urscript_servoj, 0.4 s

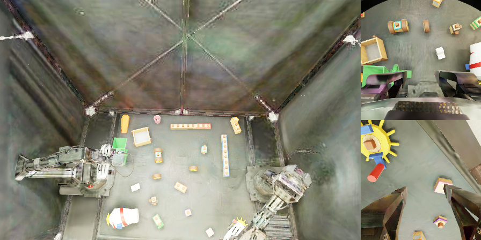R joints 50 7 20 -7 65 -87, -256 -227 82, 11 3 -99, -77 64 -6, 50. L joints 10 -55 46 -1 77 10, 29 312 214, 6 -35 -94, -100 -2 -6, 51. Camera -219 11 1244, 44 0 -90, 3 -100 2
servoj([0.8775, 0.1248, 0.3562, -0.1135, 1.1322, -1.5109]) # right
rq_move(12) # right
servoj([0.1736, -0.9515, 0.7999, -0.0090, 1.3483, 0.1699]) # left
rq_move(5) # left

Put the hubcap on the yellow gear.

servoj([0.8207, 0.1463, 0.3206, -0.0790, 1.1297, -1.8973]) # right
rq_move(7) # right
rq_move(0) # left
